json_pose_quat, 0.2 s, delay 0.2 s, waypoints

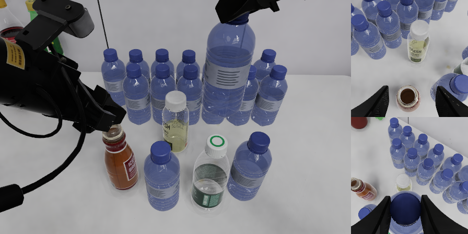R 319 -84 342, 55 41 -73, 59 -80 0, 29. L 289 89 213, 51 -41 -75, -62 -79 1, 52. Camera 34 -16 440, 72 0 -70, 1 -100 1
{"right": {"position": [0.319, -0.084, 0.342], "rotation": [0.116, -0.884, -0.290, -0.347], "gripper": 0.029}, "left": {"position": [0.289, 0.089, 0.213], "rotation": [0.119, 0.886, -0.303, 0.330], "gripper": 0.052}}

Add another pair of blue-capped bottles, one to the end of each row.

{"right": {"position": [0.334, -0.034, 0.347], "rotation": [0.124, -0.874, -0.287, -0.373], "gripper": 0.010}, "left": {"position": [0.245, 0.084, 0.211], "rotation": [0.127, 0.872, -0.340, 0.328], "gripper": 0.053}}
